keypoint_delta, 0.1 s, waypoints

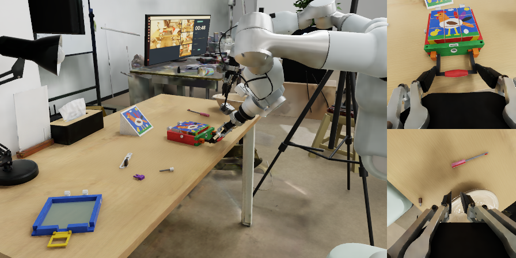R 153 377 1573, -24 97 1, -44 -12 89, 24. L 87 466 1198, -58 73 37, 53 -1 85, 87. Camera 484, 0 33 94, 100 0 0

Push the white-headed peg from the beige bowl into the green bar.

R498515536523505524523498533 L499500499496500493506500510
